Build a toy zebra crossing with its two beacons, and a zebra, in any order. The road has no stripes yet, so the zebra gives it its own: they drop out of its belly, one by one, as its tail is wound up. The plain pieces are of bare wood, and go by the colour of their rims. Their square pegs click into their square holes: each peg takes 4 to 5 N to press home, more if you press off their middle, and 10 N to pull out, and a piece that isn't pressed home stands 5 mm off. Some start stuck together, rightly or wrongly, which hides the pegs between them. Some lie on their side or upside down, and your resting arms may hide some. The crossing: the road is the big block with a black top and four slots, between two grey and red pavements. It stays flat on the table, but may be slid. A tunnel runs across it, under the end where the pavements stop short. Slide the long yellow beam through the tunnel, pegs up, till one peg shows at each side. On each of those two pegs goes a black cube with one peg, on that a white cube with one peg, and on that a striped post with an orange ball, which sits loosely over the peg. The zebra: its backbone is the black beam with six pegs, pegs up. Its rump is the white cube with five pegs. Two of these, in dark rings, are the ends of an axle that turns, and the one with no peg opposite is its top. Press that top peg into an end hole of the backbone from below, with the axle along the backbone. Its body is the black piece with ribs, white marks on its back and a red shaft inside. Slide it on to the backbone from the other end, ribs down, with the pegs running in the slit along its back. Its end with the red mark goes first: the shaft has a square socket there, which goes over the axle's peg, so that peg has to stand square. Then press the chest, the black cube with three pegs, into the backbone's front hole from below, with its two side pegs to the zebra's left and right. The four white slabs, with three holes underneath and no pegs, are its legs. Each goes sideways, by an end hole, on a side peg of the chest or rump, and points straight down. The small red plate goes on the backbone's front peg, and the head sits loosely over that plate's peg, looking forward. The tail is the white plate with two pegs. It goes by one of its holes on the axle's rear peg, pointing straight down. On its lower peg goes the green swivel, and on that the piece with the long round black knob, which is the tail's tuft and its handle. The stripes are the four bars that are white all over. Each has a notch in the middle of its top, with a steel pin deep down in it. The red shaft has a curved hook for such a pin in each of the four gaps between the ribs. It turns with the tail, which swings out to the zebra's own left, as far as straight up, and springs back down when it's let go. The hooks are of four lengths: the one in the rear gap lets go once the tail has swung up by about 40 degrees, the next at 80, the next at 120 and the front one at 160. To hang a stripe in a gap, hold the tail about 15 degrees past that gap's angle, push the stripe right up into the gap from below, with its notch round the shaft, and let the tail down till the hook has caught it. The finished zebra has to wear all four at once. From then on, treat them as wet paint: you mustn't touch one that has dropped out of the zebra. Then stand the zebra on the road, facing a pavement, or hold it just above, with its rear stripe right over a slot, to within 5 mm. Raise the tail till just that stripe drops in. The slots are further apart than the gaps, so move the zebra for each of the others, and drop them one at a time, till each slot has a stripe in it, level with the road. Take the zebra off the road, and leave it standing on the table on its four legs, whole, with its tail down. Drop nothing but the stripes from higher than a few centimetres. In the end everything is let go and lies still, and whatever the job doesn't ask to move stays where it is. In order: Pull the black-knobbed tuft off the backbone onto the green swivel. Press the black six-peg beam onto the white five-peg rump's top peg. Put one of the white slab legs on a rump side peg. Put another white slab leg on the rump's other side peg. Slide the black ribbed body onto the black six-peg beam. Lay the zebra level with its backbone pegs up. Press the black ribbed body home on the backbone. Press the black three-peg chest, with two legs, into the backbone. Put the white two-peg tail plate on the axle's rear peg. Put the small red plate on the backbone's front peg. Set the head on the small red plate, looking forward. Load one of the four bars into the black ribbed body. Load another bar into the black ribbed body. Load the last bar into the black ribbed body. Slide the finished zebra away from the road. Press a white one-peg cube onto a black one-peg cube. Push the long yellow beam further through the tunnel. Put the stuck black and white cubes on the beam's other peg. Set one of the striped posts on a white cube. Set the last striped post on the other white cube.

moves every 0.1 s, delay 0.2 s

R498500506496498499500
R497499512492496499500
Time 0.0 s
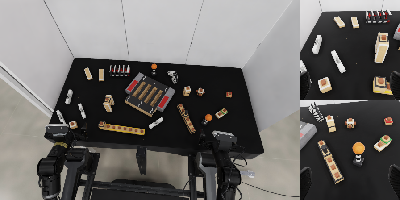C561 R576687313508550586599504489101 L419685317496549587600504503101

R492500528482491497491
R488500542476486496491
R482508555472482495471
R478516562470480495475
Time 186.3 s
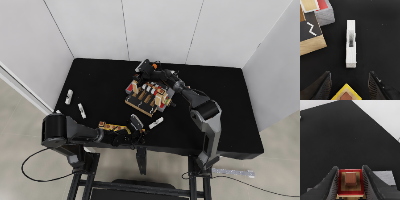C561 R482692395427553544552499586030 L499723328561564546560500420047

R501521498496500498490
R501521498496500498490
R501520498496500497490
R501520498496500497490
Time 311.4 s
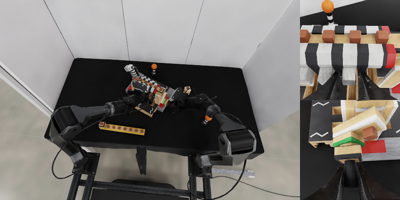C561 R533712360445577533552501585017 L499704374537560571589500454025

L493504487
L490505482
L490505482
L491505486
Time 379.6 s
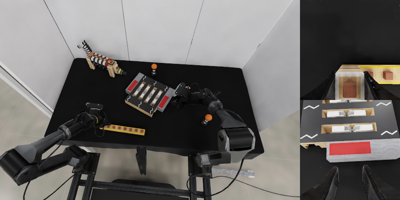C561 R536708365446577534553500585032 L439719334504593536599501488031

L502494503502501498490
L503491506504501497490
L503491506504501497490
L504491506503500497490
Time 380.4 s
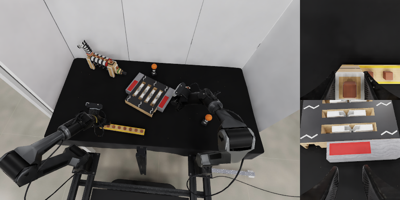C561 R536708365446577534553500585032 L439719335505593537599500487031

L504493504502500498490
L504492504502500498490
L503493504502499498490
L502494503
L501497501
L500498500
hold
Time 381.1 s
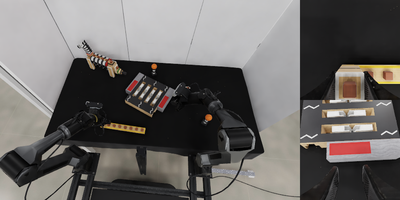C561 R536708365446577534553500585032 L439718336506592538599499487031

hold
hold
hold
hold
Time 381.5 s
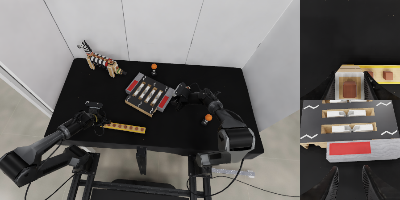C561 R536708365446577534553500585032 L439717336506592539599499487031

L500495499
L500490499
L499478504
L498469509
L494462527499503503490
L490460543499505505490
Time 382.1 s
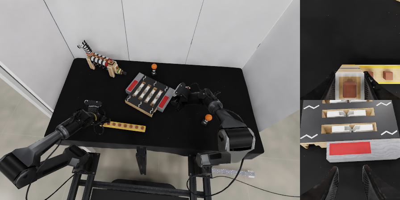C561 R536708365446577534553500585032 L439711337506592539599498488031

L485465561498508506490
L481473572497509507490
L475483578497511507490
L472489580497512506490
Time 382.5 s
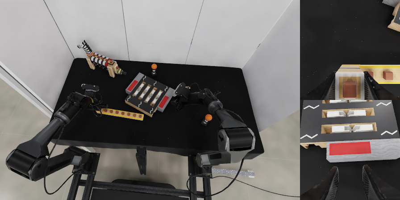C561 R536708365446577534553500585032 L435698356504592539599503483031

L467497579498513505490
L464503578498514503490
L462512575499516501490
L462519574499517500490
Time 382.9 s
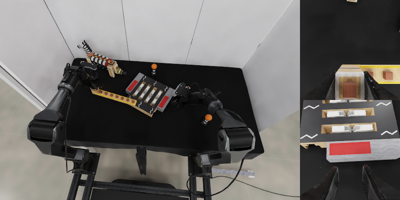C561 R536708365446577534553500585032 L425694383504593537595508471031

L471531563499516499490
L481540553499515497490
L493542533498510497490
L502538518498507497490
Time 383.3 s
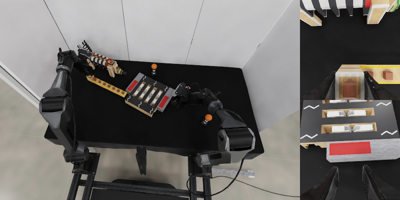C561 R536708365446577534553500585032 L413702406510593536589507456031

L505530508499503499490
L504523505
L505520501
L507519499
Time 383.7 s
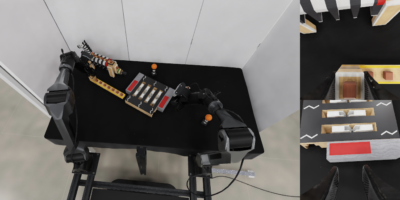C561 R536708365446577534553500585032 L413712410514593534587505451031

L508515498
L508511498
L507508498
L506506499
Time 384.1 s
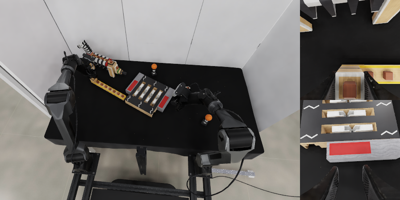C561 R536708365446577534553500585032 L415715409514593534587505451031

L505504499
L504503500
L504503500
L503502500
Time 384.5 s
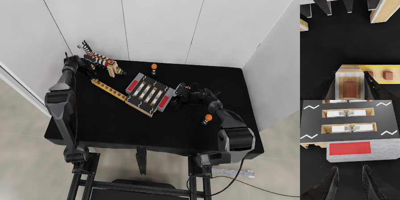C561 R536708365446577534553500585032 L416716409514593534587505451031

L503502500
L503502500
L502502500
hold
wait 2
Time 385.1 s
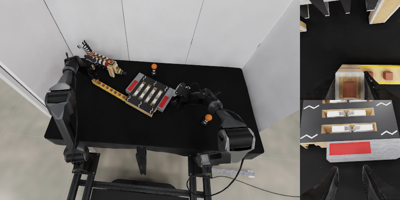C561 R536708365446577534553500585032 L416717409514593534587504451031

L501500499
hold
L503499499
L504499499
L505499499
L504499498
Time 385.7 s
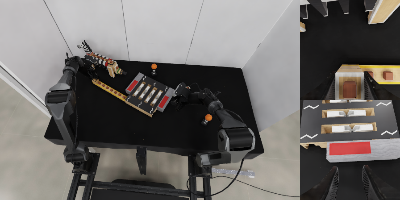C561 R536708365446577534553500585032 L417717409515593534587504450031

L503499498
L503500498
L503500498
L503500498
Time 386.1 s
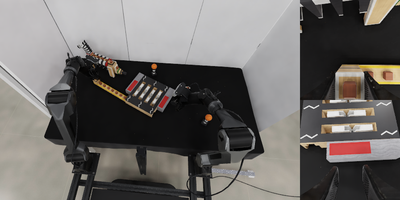C561 R536708365446577534553500585032 L419717408515593534587504450031

L502500498
L502500498
hold
hold
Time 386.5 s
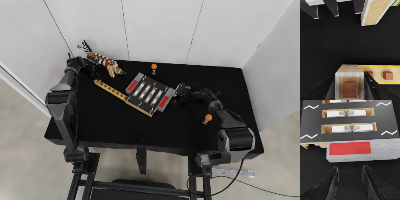C561 R536708365446577534553500585032 L420717408515593534587504450031

L499499499
L498499499
L498499500
L498499500
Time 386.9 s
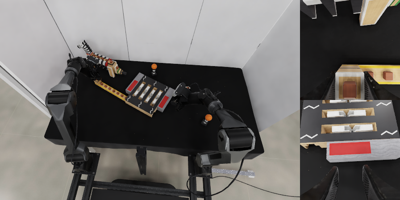C561 R536708365446577534553500585032 L420717408515593534587504450031

hold
hold
hold
hold
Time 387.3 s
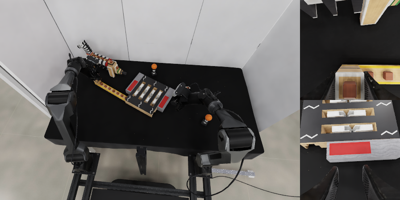C561 R536708365446577534553500585032 L420717408515593534587504451031

L501500500
L502500499
L505501497500500499490
L507503495
L512504493499500498490
L516505492
L521505489498500497490
L524505488499500497490
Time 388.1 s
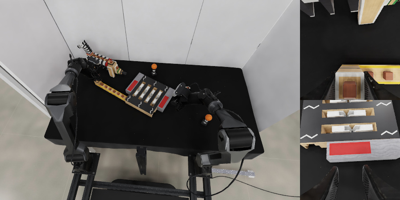C561 R536708365446577534553500585032 L422717406515593534587504451031

L527505486
L529504485499500498490
L532503484
L535504481
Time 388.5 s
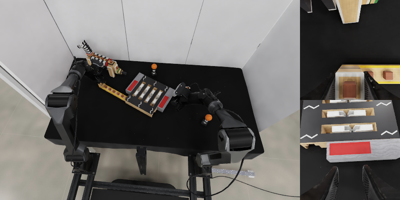C561 R536708365446577534553500585032 L429718402516593534587503451031

L542504478497501497490
L544505477497501496490
L547505477497501496490
L548504476497502496490
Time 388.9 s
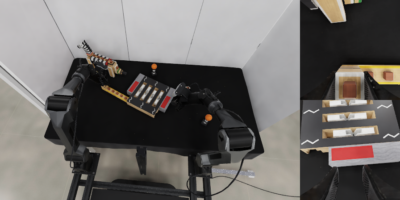C561 R536708365446577534553500585032 L435718397514593535588505452031

L548504476497502497490
L547504476497502497490
L546504476498502497490
L546504476498503498490
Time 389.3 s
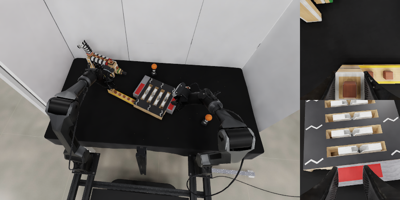C561 R536708365446577534553500585032 L447718392515593534588503453031

L543503477498503498490
L540503479498504498490
L533503482498504499490
L528503485499504499490
